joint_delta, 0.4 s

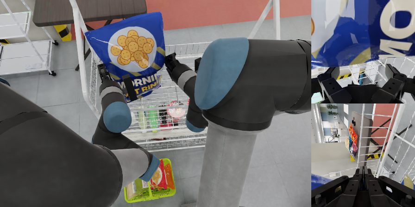R joints -191 -47 125 -235 -61 79, 645 -114 994, 88 33 -35, -34 -10 -94, 1. L joints -222 -58 132 -209 -46 53, 598 125 990, 84 19 -51, -49 -14 -86, 85. Camera 152 1 1651, 42 -7 -91, -15 -99 1

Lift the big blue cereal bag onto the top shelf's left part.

R501503497497507498540 L500502497495497501500
